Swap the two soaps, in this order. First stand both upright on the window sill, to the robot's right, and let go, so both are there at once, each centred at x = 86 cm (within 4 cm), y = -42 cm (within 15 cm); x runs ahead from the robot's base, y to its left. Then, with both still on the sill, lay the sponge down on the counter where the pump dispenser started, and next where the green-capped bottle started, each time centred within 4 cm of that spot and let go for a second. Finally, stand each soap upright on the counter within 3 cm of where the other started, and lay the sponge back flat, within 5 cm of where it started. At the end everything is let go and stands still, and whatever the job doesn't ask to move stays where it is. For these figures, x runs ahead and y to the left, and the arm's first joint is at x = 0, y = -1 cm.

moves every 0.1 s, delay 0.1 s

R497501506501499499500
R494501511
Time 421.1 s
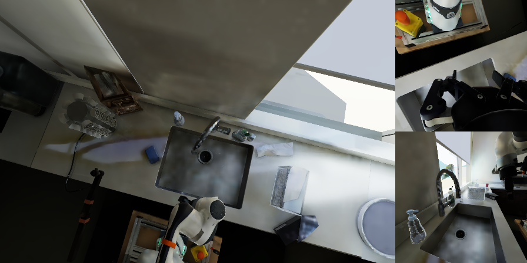C579 R492788206462592490422475558088e462684115

R485503526503497496500
R477505540504497494500
R466507557506496491500
R458508568507495489500
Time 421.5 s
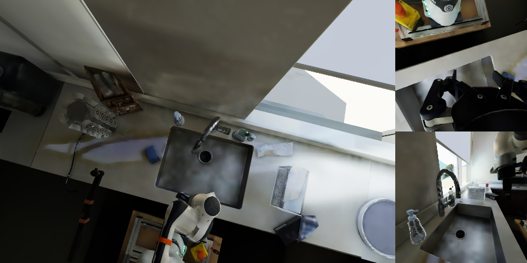C579 R489789213467594492419477554088e463683117

R454509576507494488500
R453508581507494488500
R454508584507494488486
R454508586508494489486
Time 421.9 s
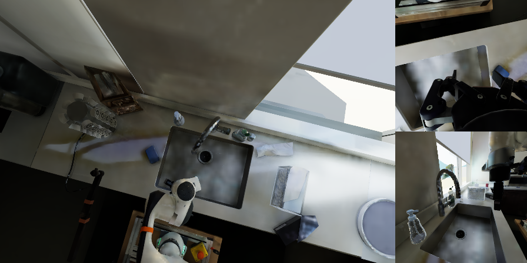C579 R476791233481598498413484546087e464681126

R457509588509495488488
R461511589509495486500
R469511591512498484500
R473512594514500484500
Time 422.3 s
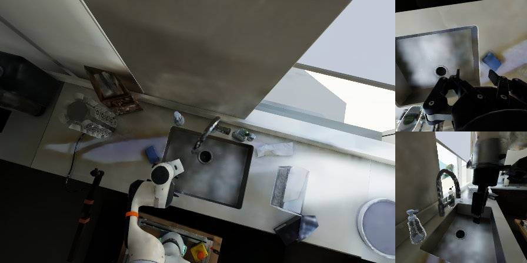C579 R462794259497599510408493539074e465679144

R481512589517502485500
R487511583518504486500
R495510573518506488500
R500508566518507489500
